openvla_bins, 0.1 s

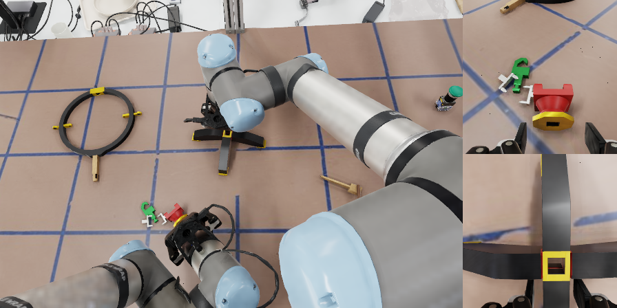R -6 -82 868, 8 40 91, -98 -11 14, 43. L -119 182 762, -43 -18 88, 73 -65 23, 61. Camera 806, -7 -40 -92

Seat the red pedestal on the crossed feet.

128 127 126 128 128 128 140 125 126 133 128 128 128 179
